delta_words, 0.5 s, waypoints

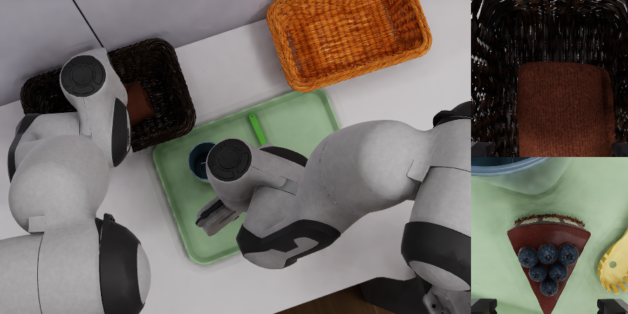R 35 1338 90, 13 98 -16, 79 -1 62, 66. L -228 1339 263, 0 100 0, -30 0 95, 76. Camera 1427, 1 99 13, 100 -1 0

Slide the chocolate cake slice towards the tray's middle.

R left 1 down 3 tipaway 0 open 1 L right 3 away 1 ccw 1 close 3
